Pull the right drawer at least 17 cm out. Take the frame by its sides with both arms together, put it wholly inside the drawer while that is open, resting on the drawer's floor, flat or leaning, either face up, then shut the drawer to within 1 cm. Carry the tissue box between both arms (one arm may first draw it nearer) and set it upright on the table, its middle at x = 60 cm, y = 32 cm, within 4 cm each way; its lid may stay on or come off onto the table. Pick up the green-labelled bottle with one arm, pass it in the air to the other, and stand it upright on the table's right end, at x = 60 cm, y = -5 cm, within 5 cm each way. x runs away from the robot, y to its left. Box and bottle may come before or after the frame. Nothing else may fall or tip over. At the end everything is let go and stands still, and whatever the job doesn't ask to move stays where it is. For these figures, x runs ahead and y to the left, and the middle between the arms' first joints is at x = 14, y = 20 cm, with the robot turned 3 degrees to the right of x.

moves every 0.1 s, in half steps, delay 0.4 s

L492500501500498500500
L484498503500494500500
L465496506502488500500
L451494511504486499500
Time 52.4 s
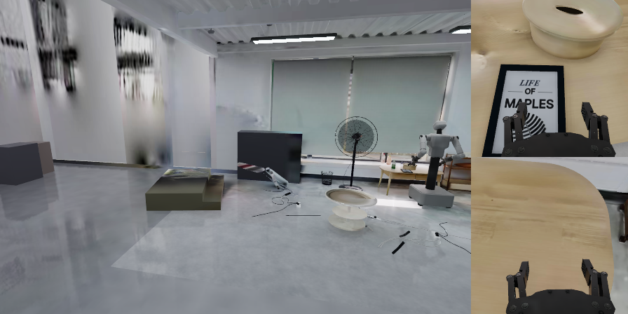C512 R999779999506561579600499493072e999703999 L999778999529559575593499464072e999691999

L443494510504484501500
L441494510502482502500
L441496510502480500500
L439494511504480499500
L439494511502482502500
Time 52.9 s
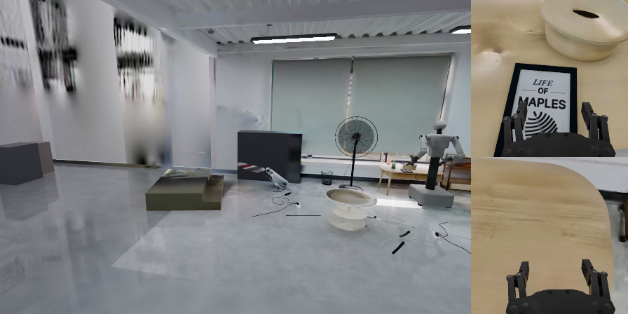C512 R999779999506561579600499493072e999703999 L999777999522557579596500473072e999690999

L439496511502482502500e492498501
L441494510504482499500e490498502
L441494510502484502500
L439494511502482502500
L439492511504482501500
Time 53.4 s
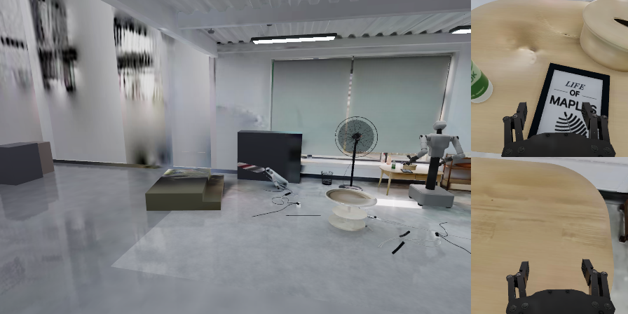C512 R999779999506561579600499493072e999703999 L999775999508555583600500491072e999690999

L441492512504482501500
L439494513504480499500
L443494512504482499500e493504509
L449494511502484502500e487502508
L465494508502490502500
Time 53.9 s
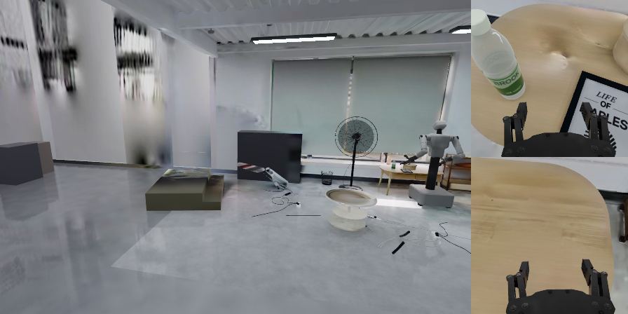C512 R999779999506561579600499493072e999703999 L999774999494553585600501506072e999690999

L473496507502492500500
L473496507502492500500
L475496506502494502500
L480498503500494502500
L484498503
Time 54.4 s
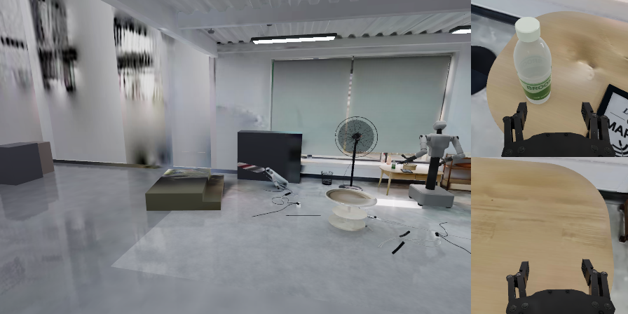C512 R999779999506561579600499493072e999703999 L999773999484551584598500519072e999691999

L489498504502496500500
L489496504
L490498502500496498500e489498504
L488498502500496500500e489498504
L492498503
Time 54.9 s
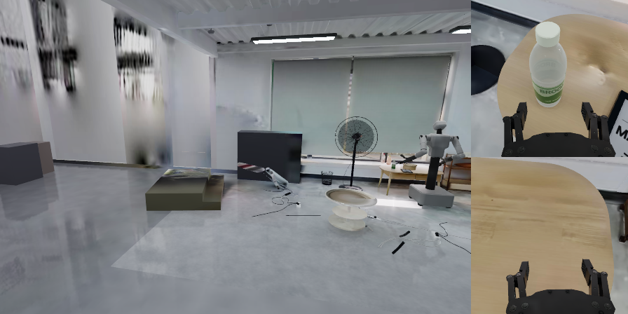C512 R999779999506561579600499493072e999703999 L999772999480550584597501523072e999692999

L496500503
hold
hold
hold
hold
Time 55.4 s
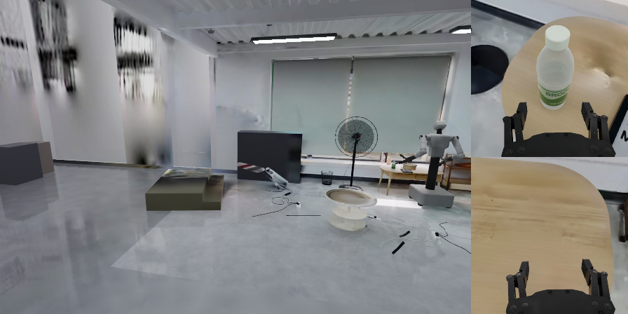C512 R999779999506561579600499493072e999703999 L999772999478550584597500525072e999692999

L498506514
L497512529
L496516545
L494518548
L496512535
L497510529
L497508527
L497506527
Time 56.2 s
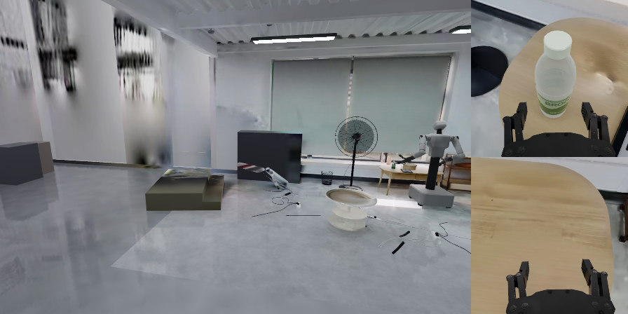C512 R999779999506561579600499493072e999703999 L999775999478550584597501525072e999696999

L498506521
L498506514
L500504512
L500504512
L500504510
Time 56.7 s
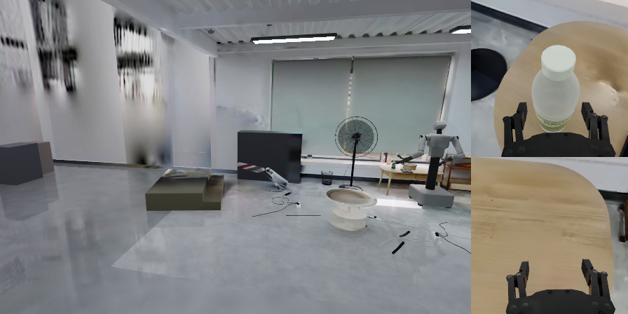C512 R999779999506561579600499493072e999703999 L999777999478550584597501525072e999700999

L500504510
L500504510
L500502510
L501502506
hold
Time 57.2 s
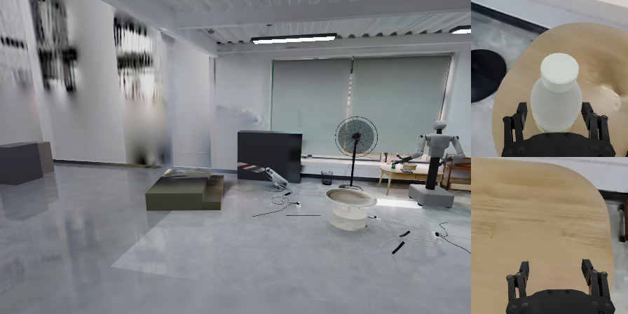C512 R999779999506561579600499493072e999703999 L999778999478550584597501525072e999701999

hold
hold
hold
hold
hold
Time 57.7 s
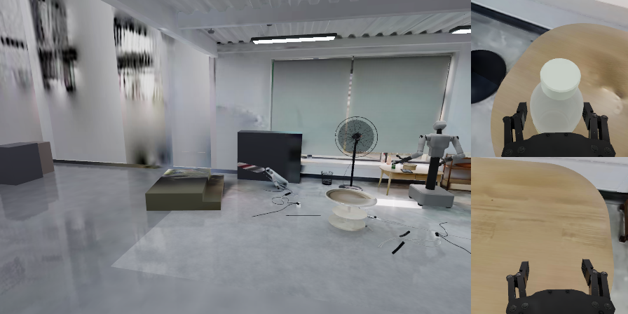C512 R999779999506561579600499493072e999703999 L999778999478550584597501525072e999701999

hold
R488500500500494500500 L500500500500498500478
R478498500502490502500 L500500500500498500478
R459496499504482501500 L502500500500500500486
R446498495504476501500 L502500500500500498491
R442500494505474503500 L502500500500500498492
R442500494505474503500 L500500498500500500492
R442498494504474501500 L500484498
R443496498504474501500 L500468498
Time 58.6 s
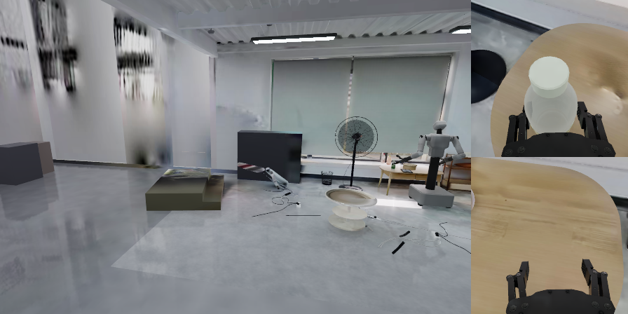C512 R999778999496559581600500505072e999702999 L999778999478550584597500525059e999701999

R443496500504474501500 L512458500502502500490
R443496498504474501500 L526460497502508500490
R443496498507474503500 L543476492500512500490
R443496498507474503500 L555490488500516502490
R445498497504474501500 L561494489500516500490
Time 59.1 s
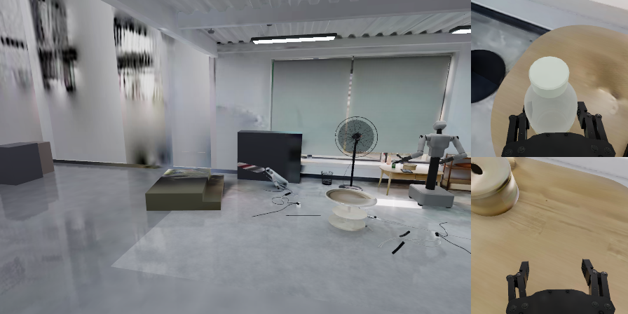C512 R999777999475555580596501529072e999701999 L999773999479550584597500525059e999700999

R443496498504474501500 L561496489500516500490
R443496500506474501500 L561494489500516500490
R443496498507474503500 L561496489500516500490
R445496497505474503500 L561494489500516500490
R445498497504474501500 L561494489500518500490
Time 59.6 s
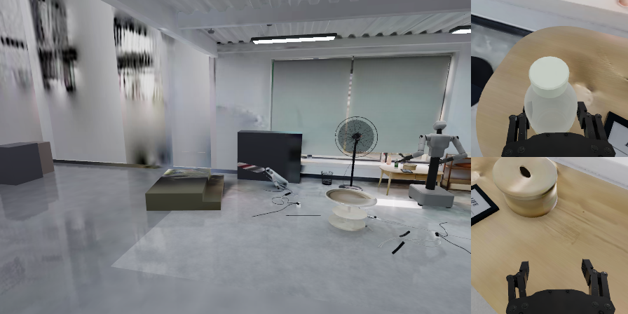C512 R999776999456550574586502551072e999703999 L999770999489550586599501512059e999697999

R457498499504480501500 L559494490500518500490
R469498499502486502500 L559494490500516500490
R486500500502492500500 L561494491500516498490
R494500501 L561494489500516498490
L559494490502516500490
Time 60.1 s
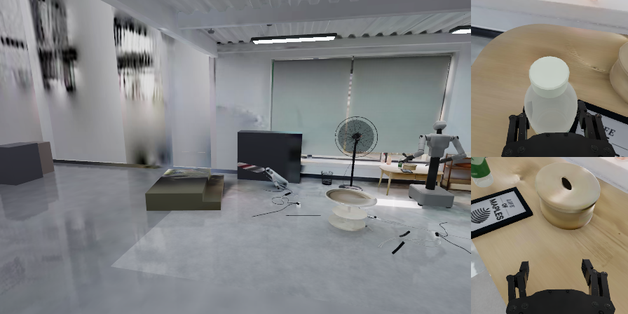C512 R999775999439546565573501568072e999704999 L999769999502550586600501498059e999696999

L561496489500518500490
L561496489500518500490
L559494490500516500490
L561492491500516500490
L561492491502516500490
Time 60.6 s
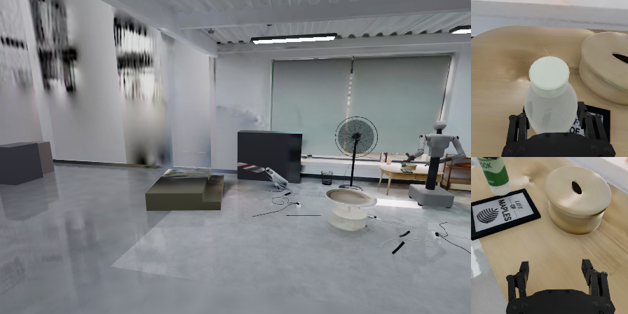C512 R999775999437545563571500571072e999705999 L999768999514550585599500483059e999695999

L561492491502516500490
L561494491500516500490
L561492491500516500490
L561492491502518498490
L561494491502518498490
